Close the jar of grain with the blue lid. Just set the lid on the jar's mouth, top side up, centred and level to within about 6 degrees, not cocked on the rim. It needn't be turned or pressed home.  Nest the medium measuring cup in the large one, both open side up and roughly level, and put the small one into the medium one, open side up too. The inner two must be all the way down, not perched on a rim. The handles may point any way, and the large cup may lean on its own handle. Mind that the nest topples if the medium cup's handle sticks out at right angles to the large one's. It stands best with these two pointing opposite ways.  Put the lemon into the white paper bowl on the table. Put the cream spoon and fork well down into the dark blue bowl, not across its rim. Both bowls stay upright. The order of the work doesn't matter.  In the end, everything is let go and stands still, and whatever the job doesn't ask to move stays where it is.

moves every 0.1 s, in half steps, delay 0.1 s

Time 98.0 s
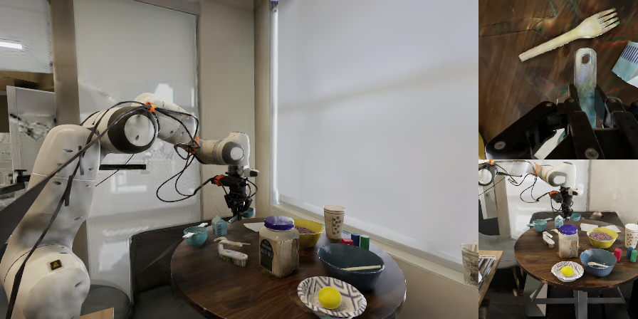C503 R497576488498600500425499566022e425490394

R341454450490548518490
R320462445489554519490
R313476441489556521490
R312486439489556521490
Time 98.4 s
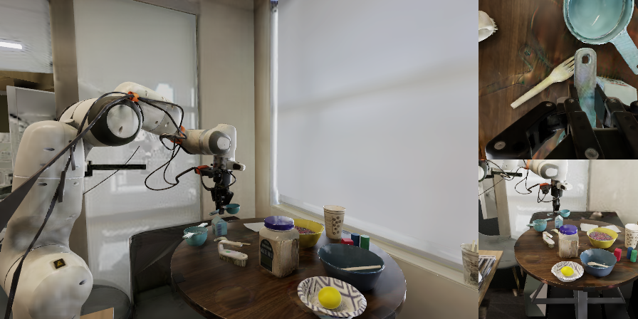C503 R477568482491599493442500581021e417486387

R325502441487554520490
R336512442488552518490
R362532452490544515490
R384548457492536511490
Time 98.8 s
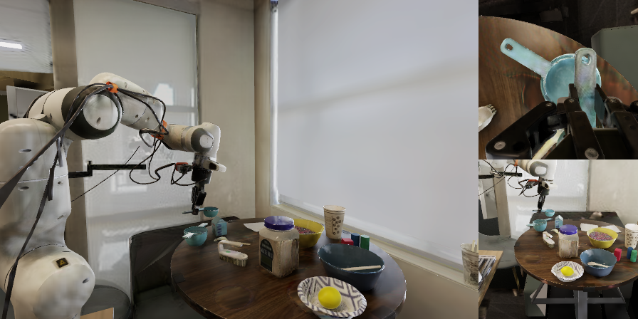C503 R453567475480597489464504593021e410483379

R419556469495524509490
R448560483501516507490
R471558495504510505490
R481554501507508504490
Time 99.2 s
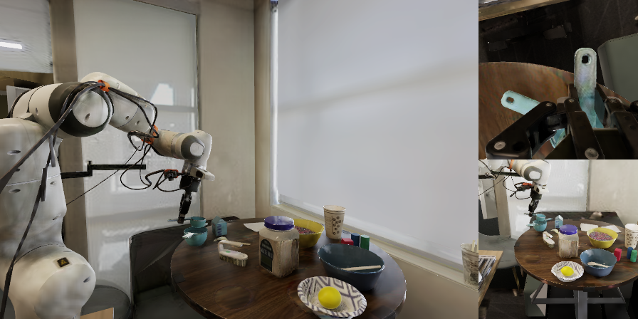C503 R443574469476596485474509596021e407482375

R484548505508508502490
R485544508508506502490
R485532510507506504490
R487520511507506504490
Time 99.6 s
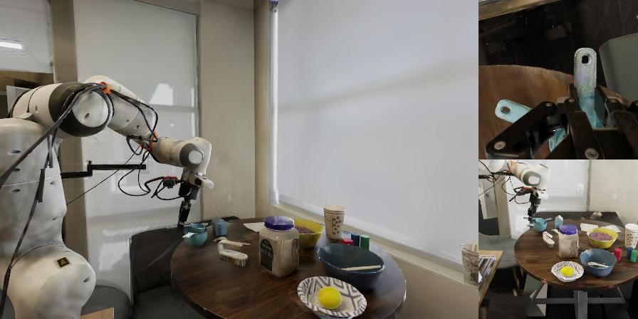C503 R443581468476596485475509596021e407482375

R488512514507504504490
R487508516507504504490
R487508516507504504490
R487508516507504504490
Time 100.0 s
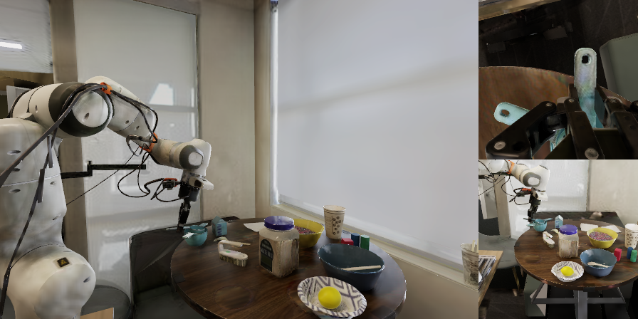C503 R442582468476596485475509596021e407482375

R489508512505504503490
R494506506
R498504504
R502500501
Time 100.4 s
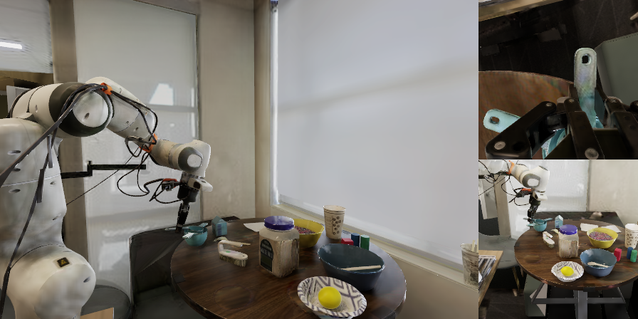C503 R441583470474596488476506597021e406482375

hold
hold
hold
hold
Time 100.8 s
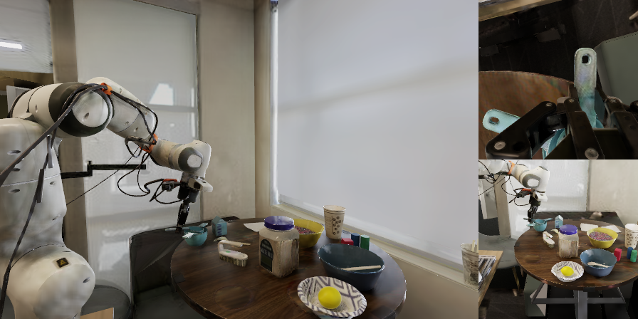C503 R441583470474596488477506597021e406482375

R500498500500500500519
R500500500500500500519
R500498500500500500519
R500498500500500500510
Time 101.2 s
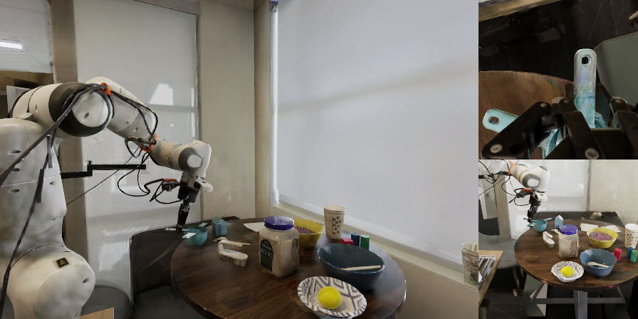C503 R441583470474596488477506597035e406482375

R500482500
R499468502
R520446504500506496500
R540430506499512493500
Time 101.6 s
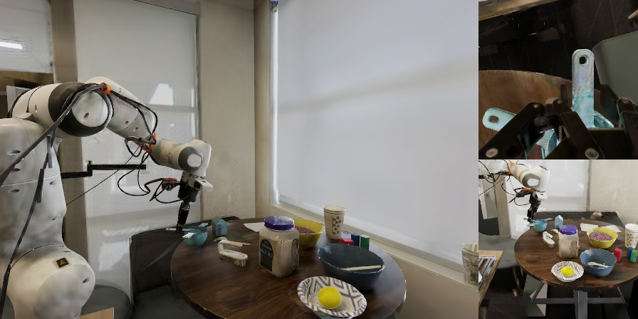C503 R441582470475596489477505597041e406482375

R587438507499524486500
R626454507497532480500
R658478507496540475500
R676498512495542472500
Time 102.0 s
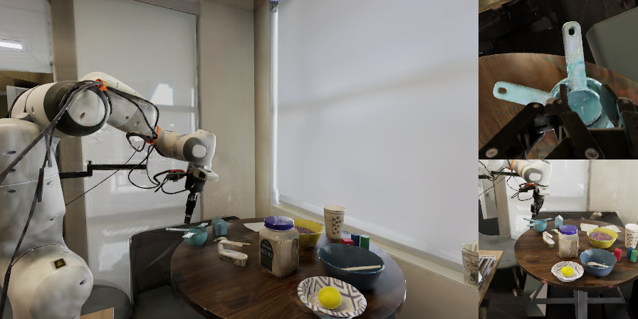C503 R452573473480598495491503600041e407482375

R680516521497544471500
R677526526496544473500
R658532524497538476500
R640534524498534478500
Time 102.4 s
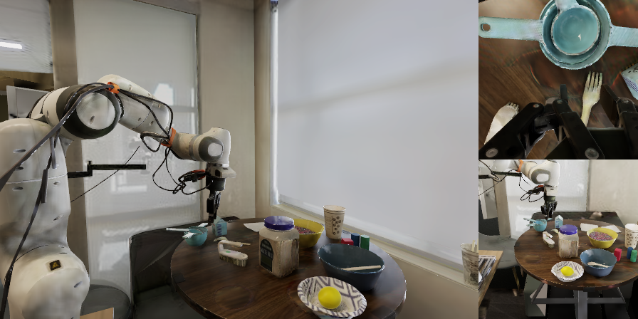C503 R476574474491600500515502599041e412483378

R604536518497524485500
R575536513497516489500
R546526507496508491500
R532516504495502493500
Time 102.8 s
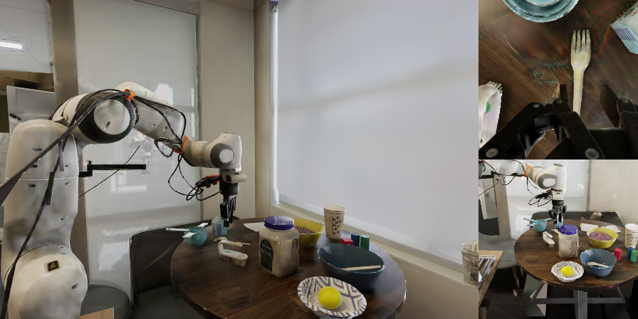C503 R489579477497600502528499596041e418485383

R522506501495500493500
R519502499494498494500
R519502499494498494500
R517502498494498494500
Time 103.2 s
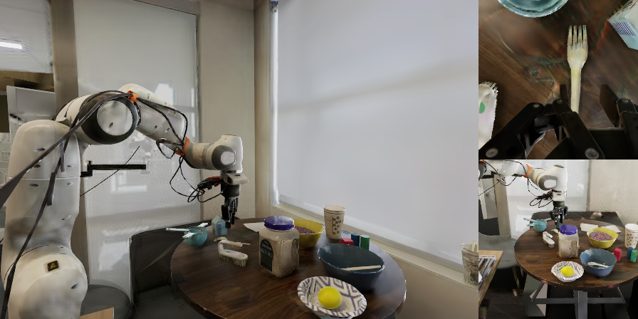C503 R491580477498600502529499596041e419486384

R514504499496498495500
R509504500
R504504502
hold
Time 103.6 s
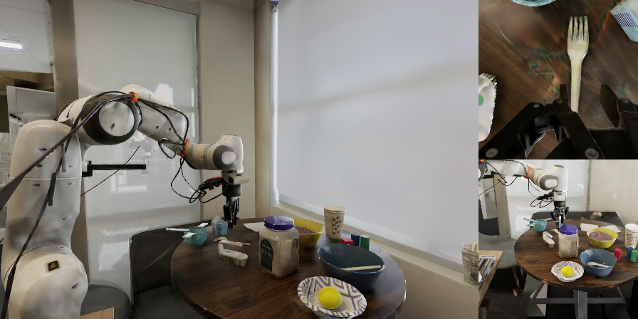C503 R493580477500600500529500596041e419486385

hold
hold
hold
hold
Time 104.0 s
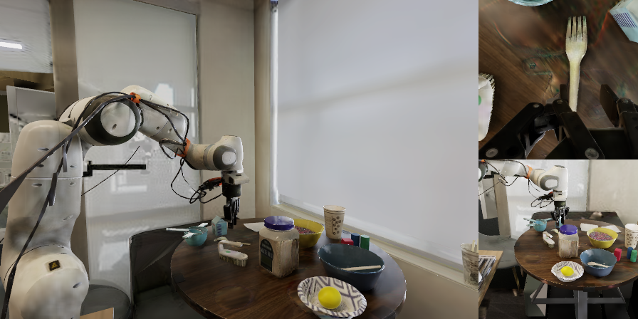C503 R493580477500600500528500596041e420486386

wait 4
R499510497
R499520497
R497542496
R499562497
R499568497
R501566498
R501556498
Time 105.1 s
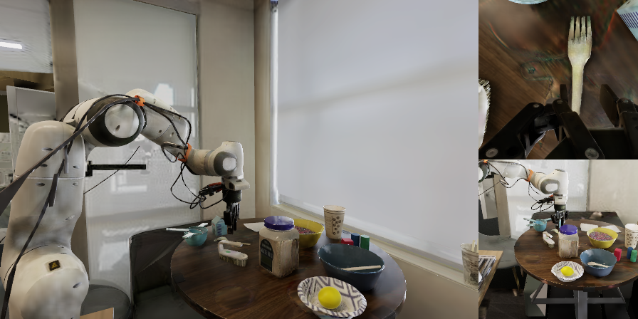C503 R493587477500600499528501596041e421487387

R501546498
R499540497
R499536497
R499528497
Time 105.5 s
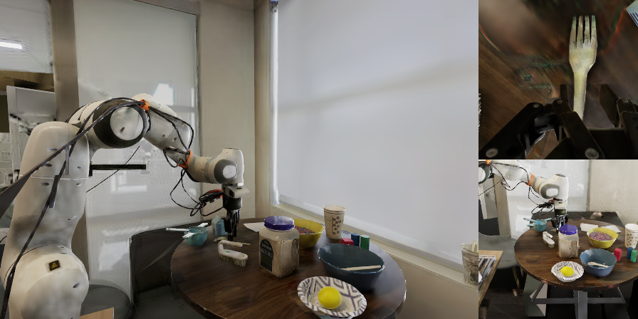C503 R493593477499600499528501596041e422488389

R499520497
R499512497
R499510497
R499510497
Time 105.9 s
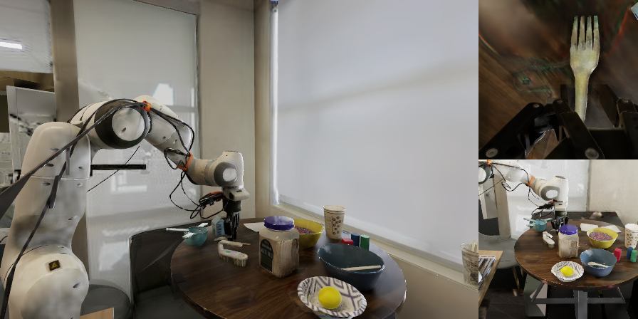C503 R493595477499600499528501596041e423488389

R500508496
R500506496500500500460
R500500496500500500460
R501498498500500500463
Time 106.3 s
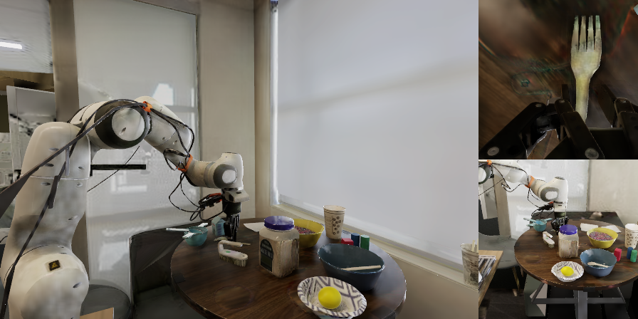C503 R493596477500600500528500596032e423488389

R499500497500500500474
R499500497500500500483
R499500497500500500483
R499500497500500500483
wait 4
R499490497
R499478497
R498456499
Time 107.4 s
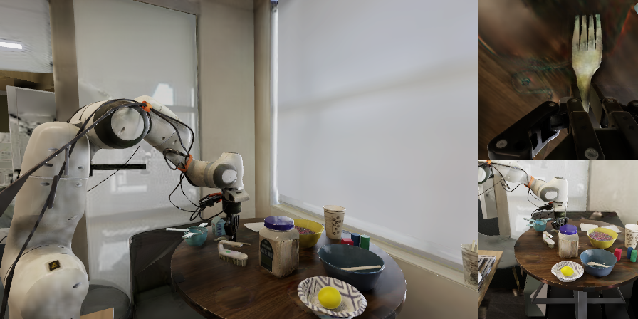C503 R493596477500600500528500596017e422488389

R498434499
R498418499
R498408499
R502420501
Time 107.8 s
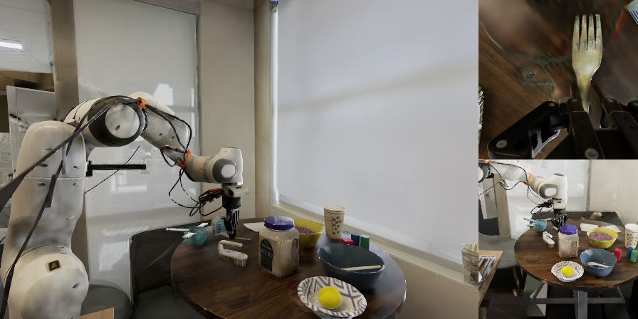C503 R493590476501600501529499596017e421487387

R502434501
R501458503
R500474504
R502484505
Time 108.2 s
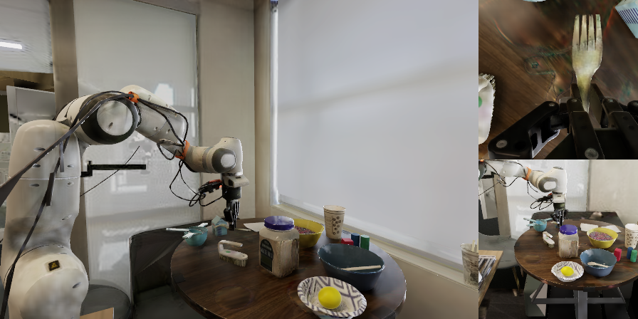C503 R493582476502600501529498596017e419486384

R501486507
R502488508
R502494508
R502500508
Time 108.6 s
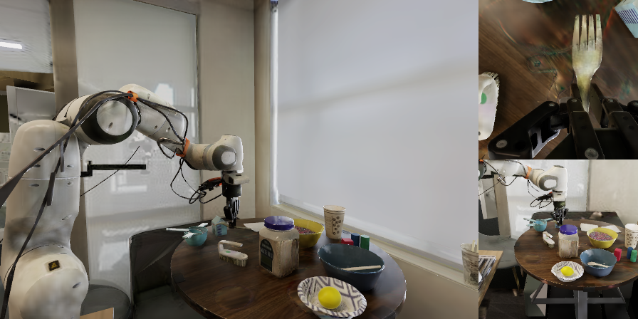C503 R493580475501600500529500596017e419486384

R501506507
R502506505
R501504503
hold
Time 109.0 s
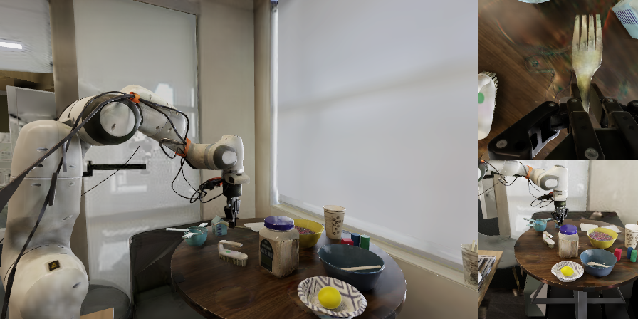C503 R493580476500600500529500596017e419486385

hold
hold
hold
hold
hold
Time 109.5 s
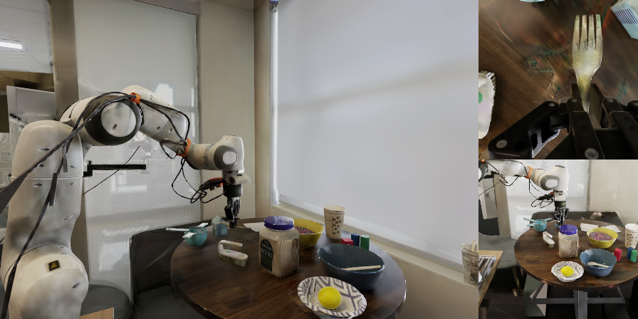C503 R494580477500600500528500596017e420486386

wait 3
R504486493501496498490
R511472488501494498490
R529446477502490496490
R542424468503486495490
R565400451505480491490
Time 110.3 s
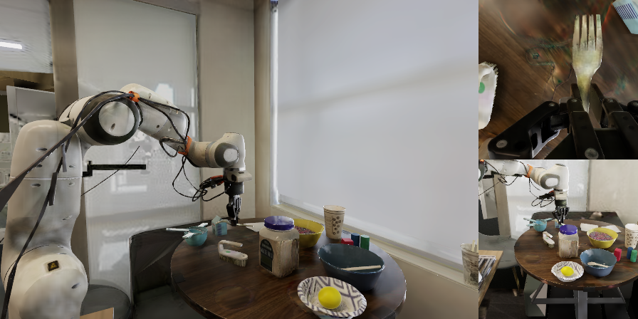C503 R496576475501600500525499597017e419486384

R584386439506476489490
R603382424507470488490
R617386416506466485490
R628402412504462484490
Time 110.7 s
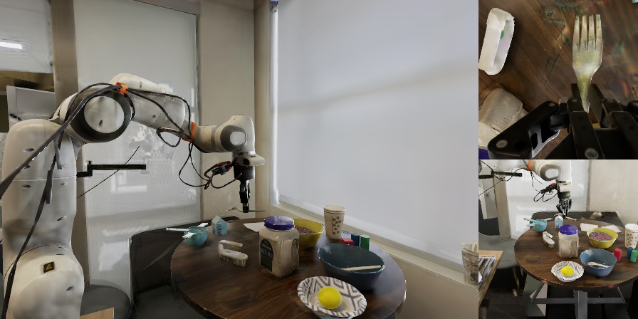C503 R509560467506600504512495599017e418485380

R633418411504460484490
R638440409503456481490
R645456410503456481490
R652472414504454480490
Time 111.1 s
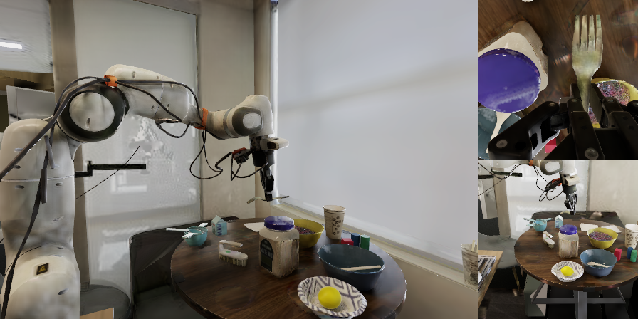C503 R528546451514599508491493599017e420484376

R660482419507454479490
R665494424505454478490
R666502424506454476490
R660520432504458477490
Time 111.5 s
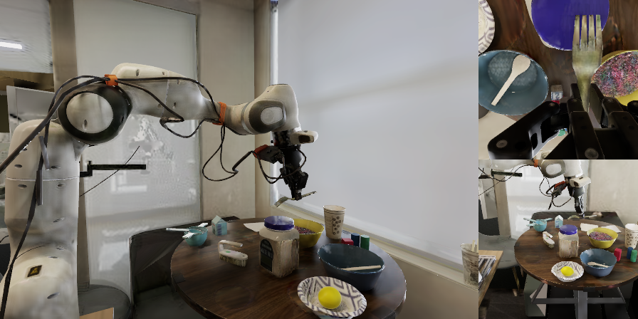C503 R549542435521597514467494594017e426486375

R654534436504460477490
R635558448501466478490
R621574457502472480490
R598588471501478482490
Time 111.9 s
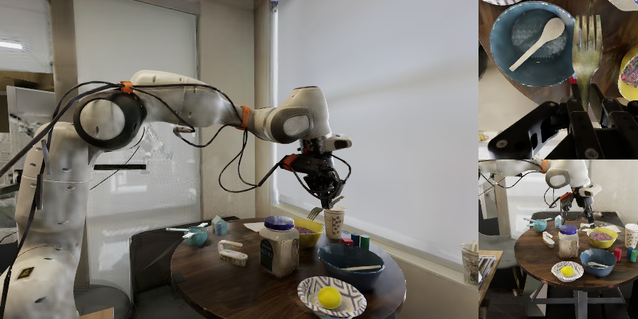C503 R568547422527594519449497586017e435489376

R579594480501484485490
R561596488502488488490
R545598493503492490490
R530596496502494492490
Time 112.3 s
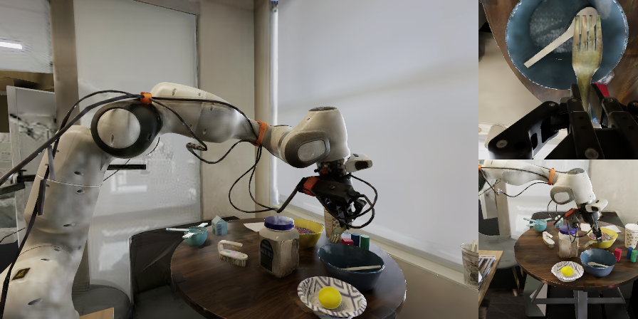C503 R579561418530593521441500581017e442493377

R521594500501496494490
R512584502503498495490
R509574505503500495490
R506564506503500495490
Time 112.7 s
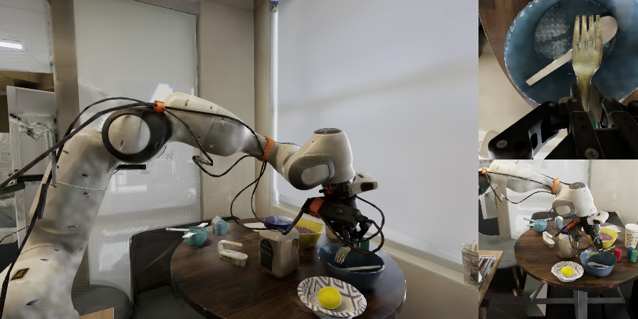C503 R581574416530593521439501579017e446496378

R506556506503502495490
R504550505503502495490
R504546505503502495490
R504534505505500496490
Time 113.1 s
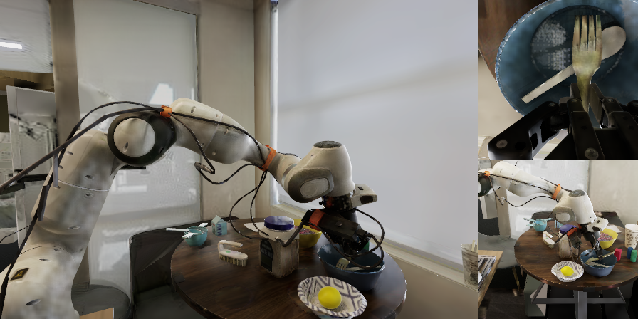C503 R581581417530593521439502579017e447497379

R505522503505500496490
R505514503503502495490
R505508503503502495490
R504508505503502495490
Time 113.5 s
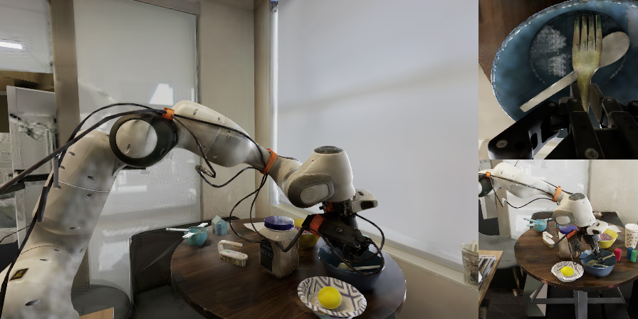C503 R581584416530593522439501579017e448498379

R503508504
R501506503
hold
hold
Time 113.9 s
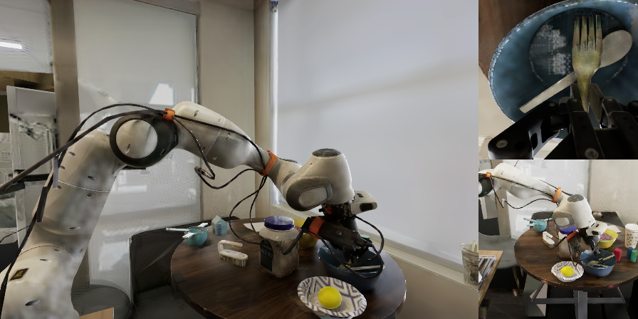C503 R582585417532592523440501580017e448498379

hold
hold
R499498502500500500514
R499500502500500500510
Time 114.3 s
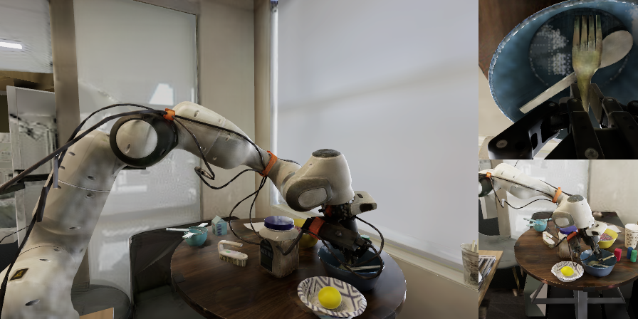C503 R582585417532592523440501580017e448498379

R499498502500500500510
hold
R500480500
R500462500
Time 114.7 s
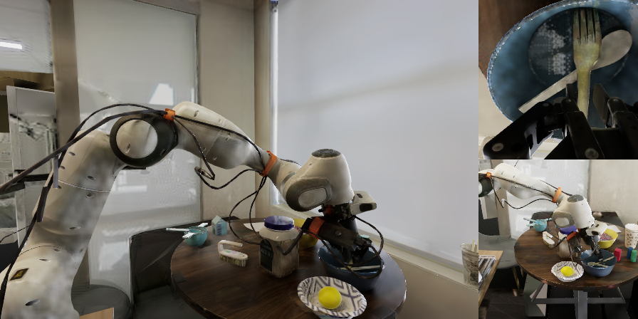C503 R582585417532592523440501580026e448497379

R490422497500500500540
R481388494500500500540
R463368489498500504540
R451360482497502505540
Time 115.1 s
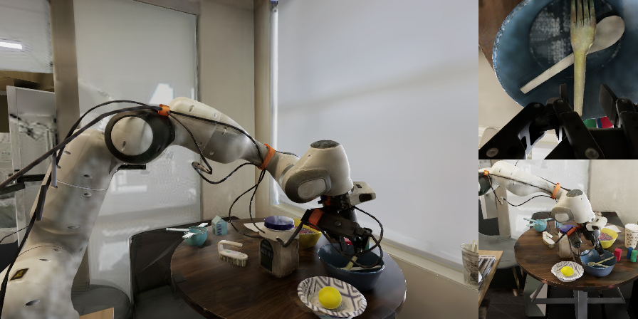C503 R582576418534591525439501579044e445496378

R452386476495504504539
R457414474493504505529
R470456477493506505520
R479484480492506507511
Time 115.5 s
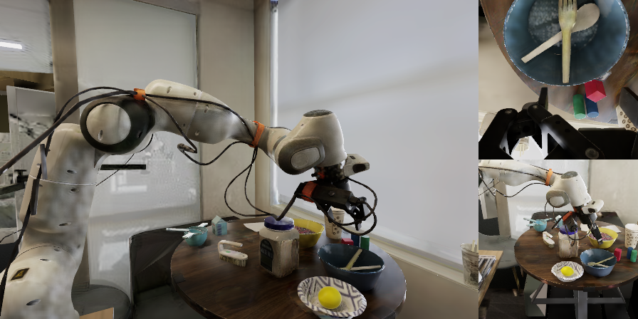C503 R577558418534590527438501578083e438491375

R485502481492506507500
R487506482492506507500
R490506481493506505500
R492504482493506505500
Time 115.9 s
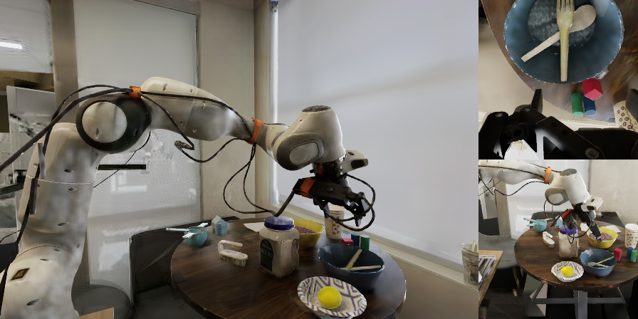C503 R576557417534590526438500578089e437490375

R492502486495506504500
R493500492496504503500
R496496495
R496496498
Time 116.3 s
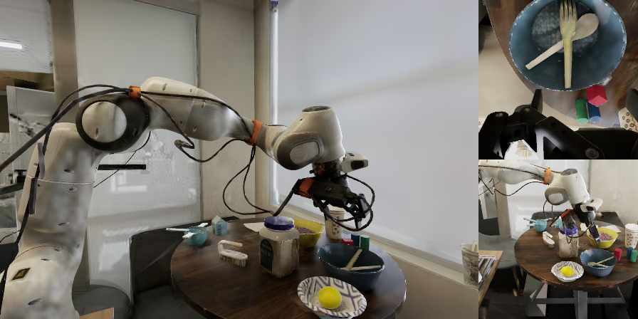C503 R575558415533592523440501580089e437490375

R498496499
hold
hold
hold
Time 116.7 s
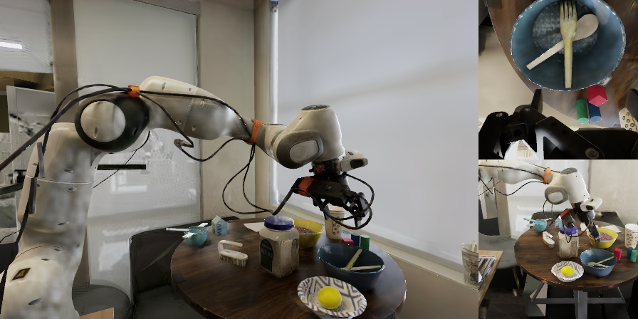C503 R575557415533592523440502580089e436490375

hold
hold
hold
hold
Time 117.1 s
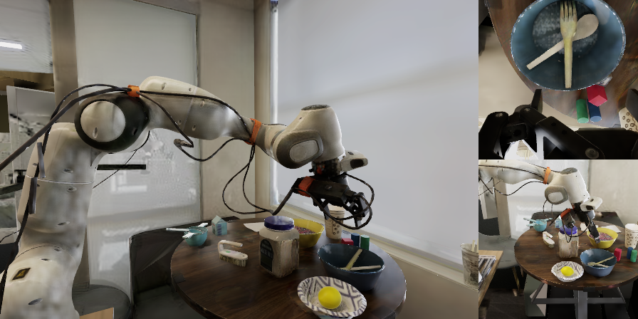C503 R575557415533592523440502580089e436490375

hold
hold
hold
hold
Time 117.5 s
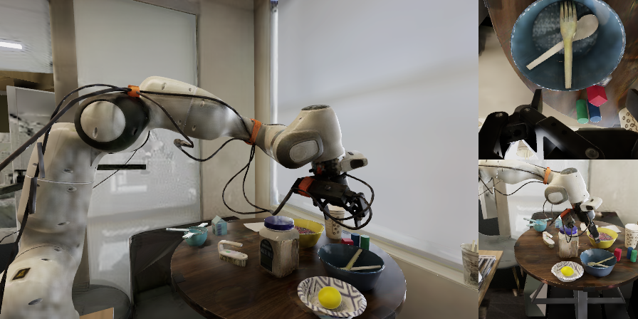C503 R574558415533592523440502580089e436490375

hold
hold
hold
hold
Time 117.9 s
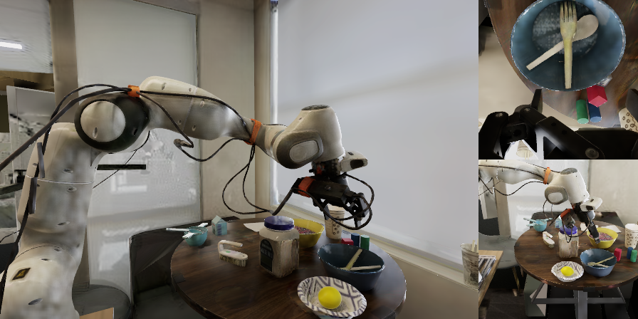C503 R574558415533592523440502580089e436490375

done
